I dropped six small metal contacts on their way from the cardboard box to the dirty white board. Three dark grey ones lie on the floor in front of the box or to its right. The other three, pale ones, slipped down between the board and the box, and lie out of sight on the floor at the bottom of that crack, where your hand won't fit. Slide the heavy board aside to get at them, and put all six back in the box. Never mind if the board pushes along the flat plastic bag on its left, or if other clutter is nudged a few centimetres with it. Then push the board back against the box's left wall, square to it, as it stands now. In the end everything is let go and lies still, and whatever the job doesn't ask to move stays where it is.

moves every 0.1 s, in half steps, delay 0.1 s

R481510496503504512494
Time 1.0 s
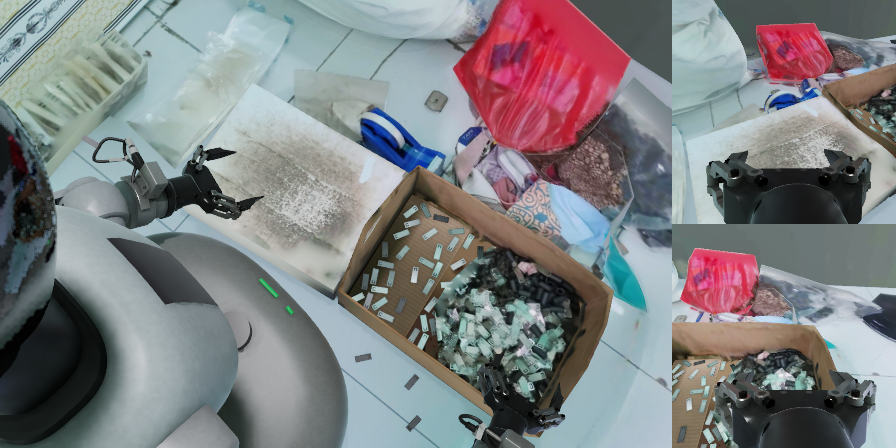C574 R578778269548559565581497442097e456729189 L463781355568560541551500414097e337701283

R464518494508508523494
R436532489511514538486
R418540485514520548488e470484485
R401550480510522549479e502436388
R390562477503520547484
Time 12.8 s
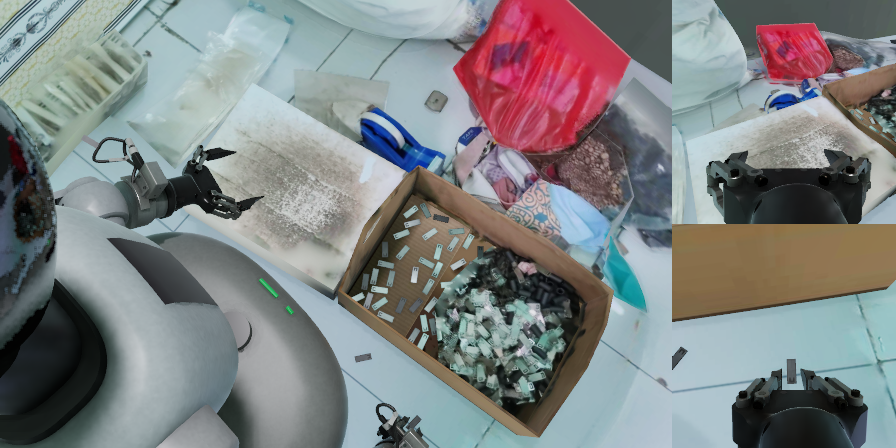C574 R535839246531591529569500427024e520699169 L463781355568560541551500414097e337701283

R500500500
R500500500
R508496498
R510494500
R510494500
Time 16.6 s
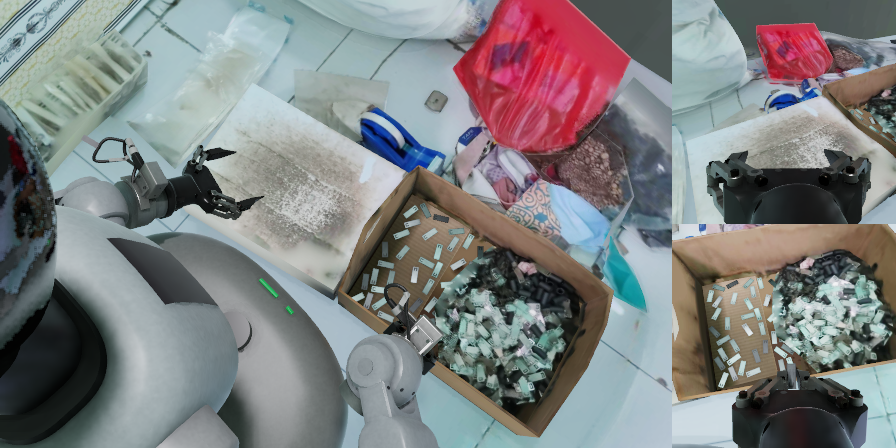C574 R534794288527593524569499427011e526705181 L463781355568560541551500414097e337701283

R486566598499500504490e508558603
R486588577497498505490
R486608553495498505490
R491612541
R492612529497500503490
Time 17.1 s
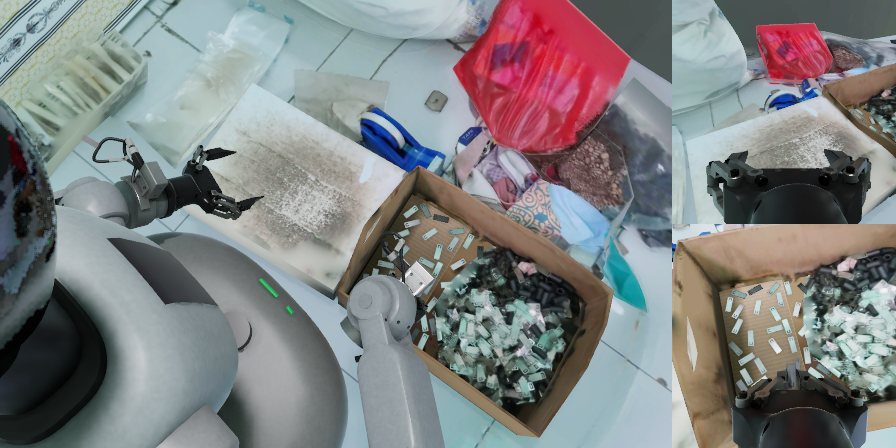C574 R533815306525594523569500428011e525718202 L463781355568560541551500414097e337701283

R491608525e490524560
R493586520497500503490e496516552
R495566514
R494542510
R494526508
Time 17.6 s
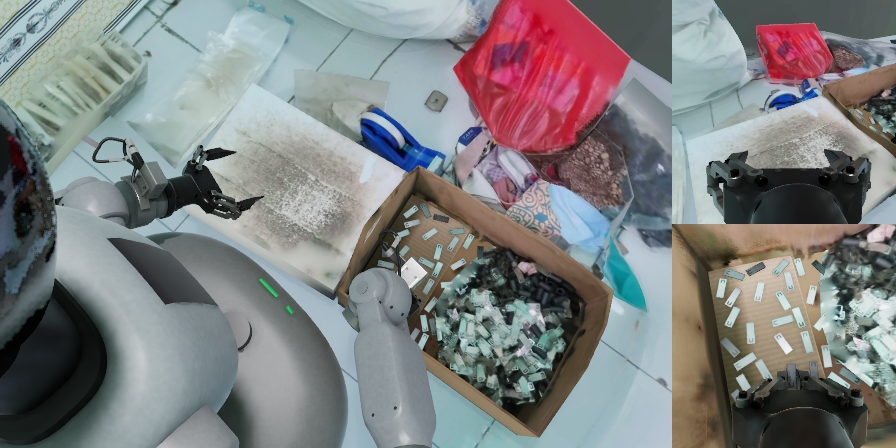C574 R533833310523595521569499427011e523722212 L463781355568560541551500414097e337701283

R496512507
R495504505e506496509
R495500505e507496504
hold
hold
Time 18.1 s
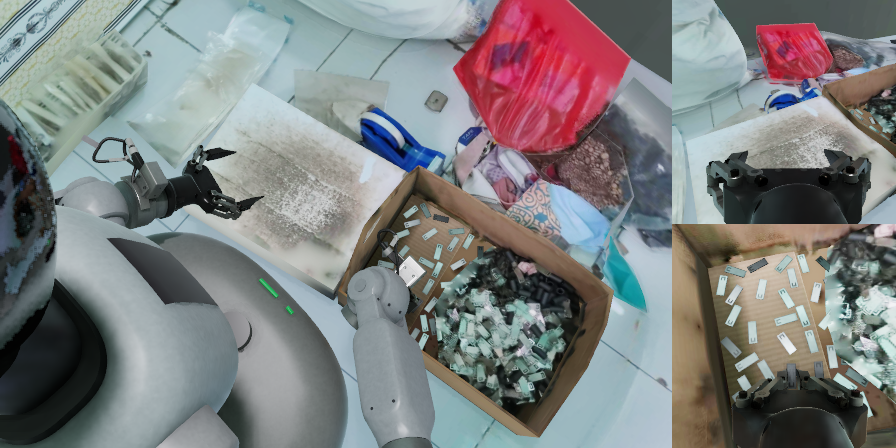C574 R533835311523595521569499427011e523723214 L463781355568560541551500414097e337701283

hold
R498502499500500502514
R500500500500500502514
R494472491499504502512
R487442487499508502500
R477400483499514504500
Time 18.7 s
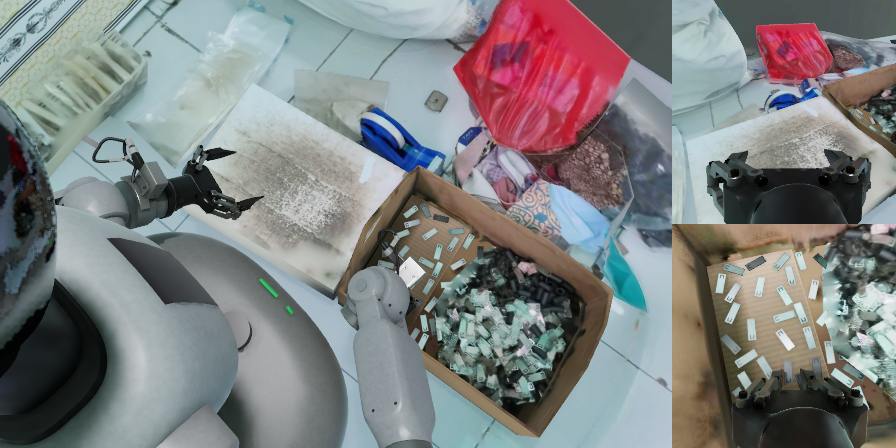C574 R531830309522595519567499426024e524721212 L463781355568560541551500414097e337701283

R470374476498516509500e515480461
R468362477498518509500e518476463
R471362474499518506500
R461376456500518508500
R451392433498520509500
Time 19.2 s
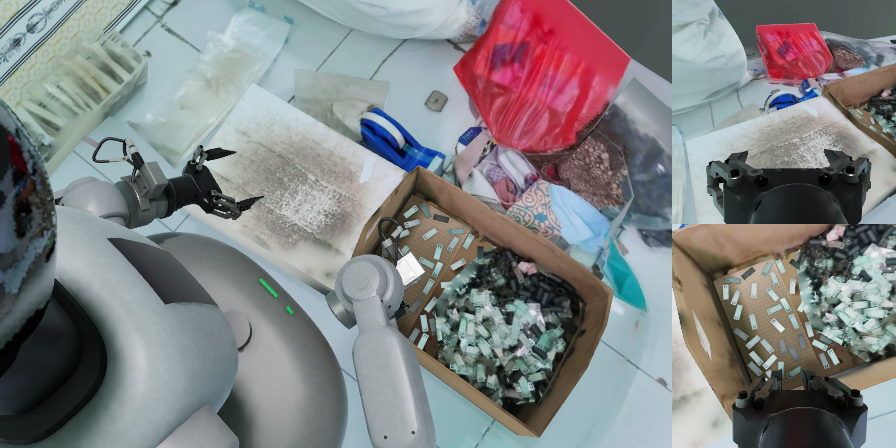C574 R523802301518598513555500416024e526717203 L463781355568560541551500414097e337701283

R447446408496520509500
R447488399498516509500e502460421
R460556411494518510500e496472441
R474602434492520510500
R486622460492520508500
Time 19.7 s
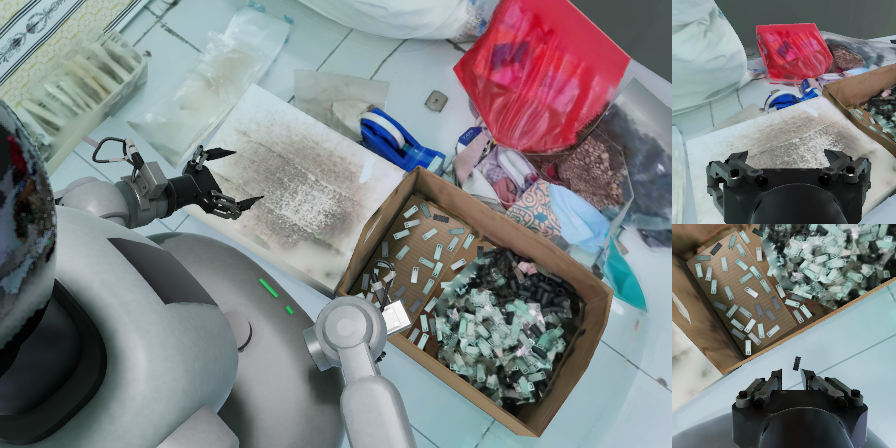C574 R511802280511599506537502407024e525713190 L463781355568560541551500414097e337701283

R493616481494518508500
R495588497498512507500
R497566497497508505500
R496540499
R494524501
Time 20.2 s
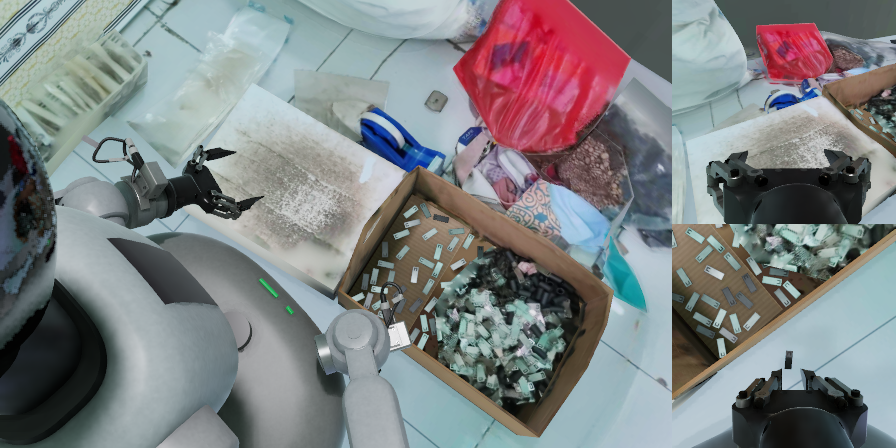C574 R511821277507600503528500404024e520717191 L463781355568560541551500414097e337701283

R495512503
R497506503
R497502503
R495500503
R495500503
hold
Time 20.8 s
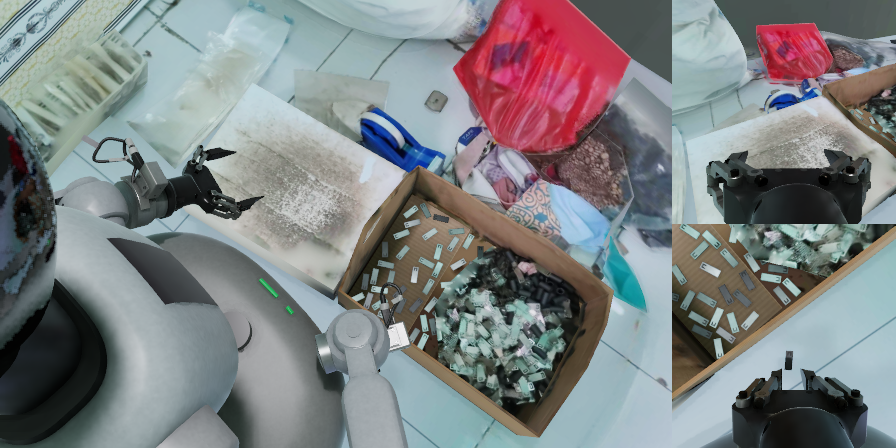C574 R511823277507600502528500404024e519718192 L463781355568560541551500414097e337701283

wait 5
R502528500500504500500
R502556500
R503572495
R503572497498504500500
R506552499
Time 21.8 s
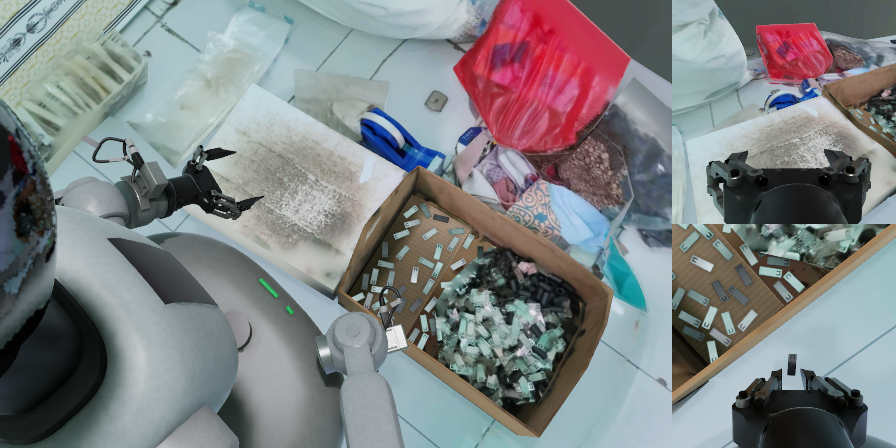C574 R511835278507600503526501403024e517720194 L463781355568560541551500414097e337701283

R503532497
R502516500
R502510500
R500508498
R499510496
